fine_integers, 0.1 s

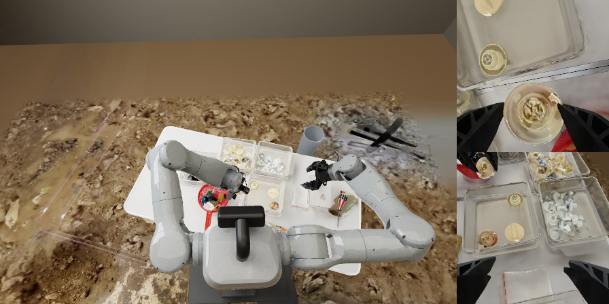R 360 -333 216, 24 52 -82, 90 -43 0, 78. L 353 -12 98, 16 -19 -97, -85 48 -23, 55. Camera -121 20 1302, 50 1 -86, -1 -100 -2
35986,-33286,21578,-22985,-14553,-7205,7831,35281,-1182,9846,-15339,26636,-3821,5539

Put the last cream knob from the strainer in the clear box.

35992,-33281,21587,-22987,-14559,-7219,7880,35517,-1539,12607,-15378,26601,-4030,4673
